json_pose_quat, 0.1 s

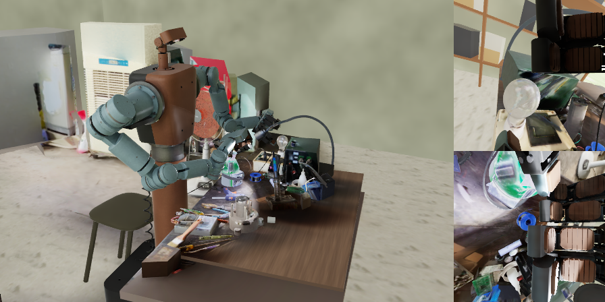R 254 177 133, 23 14 -96, -31 -93 -21, 0, tips -68 -87 90, -68 -96 101, -40 -90 84, -14 -82 62, 5 -92 52. L 366 419 144, 80 2 -60, 32 -86 40, 147, tips -81 47 121, -118 210 87, -92 222 82, -12 82 61, 8 92 53. Camera 862 -1613 842, -32 88 -34, 94 34 0
{"right": {"position": [0.254, 0.177, 0.133], "rotation": [0.090, -0.976, 0.170, -0.103], "gripper": 0.000, "thumb": [-0.068, -0.087, 0.090], "index": [-0.068, -0.096, 0.101], "middle": [-0.040, -0.090, 0.084], "ring": [-0.014, -0.082, 0.062], "little": [0.005, -0.092, 0.052]}, "left": {"position": [0.366, 0.419, 0.144], "rotation": [0.110, 0.862, 0.243, 0.432], "gripper": 0.147, "thumb": [-0.081, 0.047, 0.121], "index": [-0.118, 0.210, 0.087], "middle": [-0.092, 0.222, 0.082], "ring": [-0.012, 0.082, 0.061], "little": [0.008, 0.092, 0.053]}}

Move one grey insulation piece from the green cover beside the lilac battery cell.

{"right": {"index": [-0.068, -0.096, 0.102]}, "left": {"position": [0.366, 0.421, 0.145], "rotation": [0.110, 0.861, 0.243, 0.432]}}
